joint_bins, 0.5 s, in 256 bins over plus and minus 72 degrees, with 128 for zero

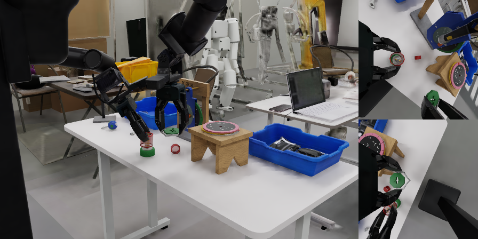R joints -81 -43 118 -101 50 -37 47, 311 -181 143, 0 -1 -100, -39 92 -1, 66. L joints -19 29 -60 -101 45 51 22, 332 -5 71, 36 -35 -86, -69 -72 0, 49. Camera -436 -1059 540, 64 71 -30, 75 -67 -1

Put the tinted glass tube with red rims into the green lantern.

128 128 128 128 128 128 128 60 128 127 127 132 126 125 126 15
